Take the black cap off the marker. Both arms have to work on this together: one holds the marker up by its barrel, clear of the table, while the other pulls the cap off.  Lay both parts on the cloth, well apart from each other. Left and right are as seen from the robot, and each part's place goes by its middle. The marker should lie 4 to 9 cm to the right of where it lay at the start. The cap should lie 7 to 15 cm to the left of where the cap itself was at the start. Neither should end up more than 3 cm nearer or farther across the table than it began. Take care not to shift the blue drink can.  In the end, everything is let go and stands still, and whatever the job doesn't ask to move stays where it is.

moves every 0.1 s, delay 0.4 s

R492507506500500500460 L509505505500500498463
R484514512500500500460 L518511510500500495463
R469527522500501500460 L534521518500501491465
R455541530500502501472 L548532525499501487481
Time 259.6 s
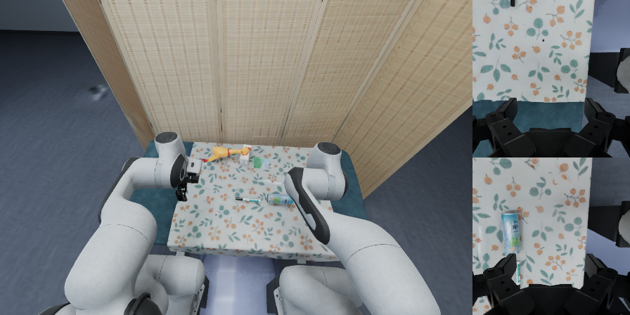C552 R573699350501600497494497400085e567612232 L448698356503600497498497400085e442612240

R446553535499502501488 L556542529498502485500
R444560537498502501500 L558548531497502484500
R445563537497503502500 L557551532497502484500
R446563537497503502500 L555552532497502484500
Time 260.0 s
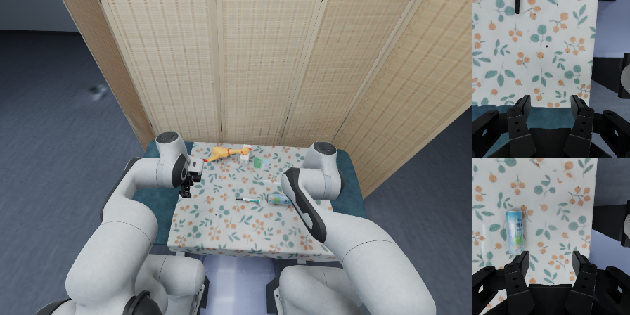C552 R570701353502600500495500400050e567611235 L453700359507600499498500400050e442611243

R448563537497503502500 L552552532497502484500
R449563538497503502500 L551551533497502484500
R451565537497503502500 L549553534498502484500
R453568536498503502500 L548556534498502485500
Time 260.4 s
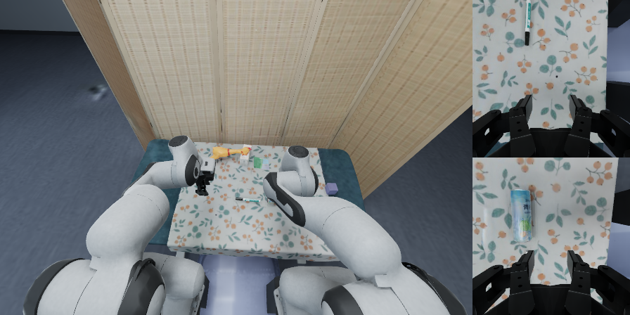C552 R555716363503600501494501400042e566606252 L471711367523597499496500400048e441607257

R457571534 L545560533499502485500
R460574532 L543563532499502486500
R466568527 L535558528499502488500
R472561524499502500500 L529553525499502490500
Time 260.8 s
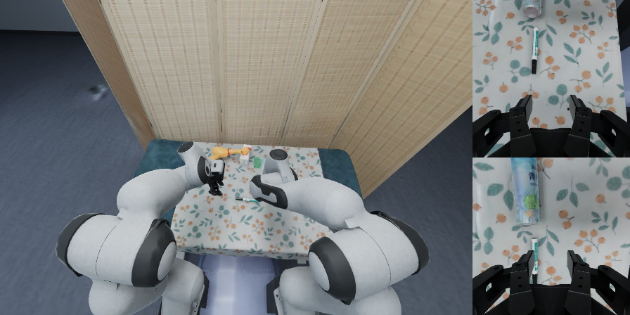C552 R541733372501600501492501400042e564605275 L486725374539592497494499400048e444605277

R480545519 L521539520500501493500
R488531515 L516527516500500494500
R495517510 L511515510500500496500
R498508507 L508506506
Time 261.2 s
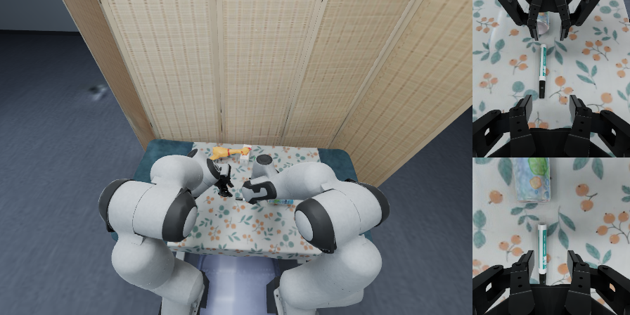C552 R530752380500600500491500400042e562611298 L498741381552585495492499400048e452608298

R500504505 L506502504
R500503504 L506501502
R500504503 L505502501
R500504502 L505502501
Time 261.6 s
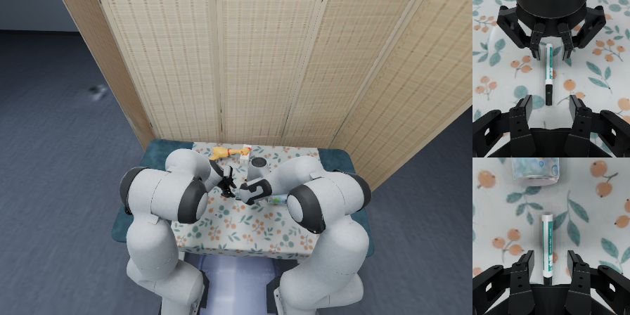C552 R526761383499600499490498401042e561616309 L502749385556583494491499400048e456612308

R500504502 L504502500
R499504502 L502503500
R500503502 L501503501
R500503501 L500502501
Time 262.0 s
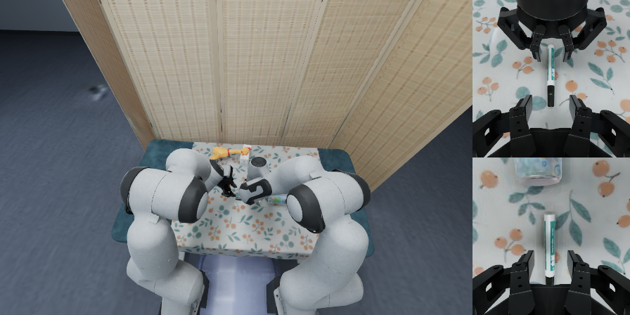C552 R526761384499600499490499401042e560616309 L503749385556582494491499400048e456613309

hold
hold
hold
hold
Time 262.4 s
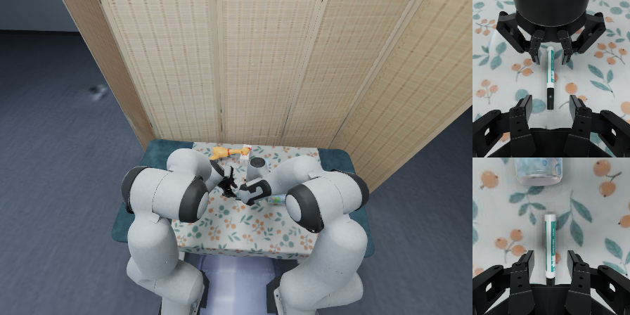C552 R526762384500600500489500401042e560617309 L503749385557582494491499400048e456613309

hold
hold
R500504500
R500510501
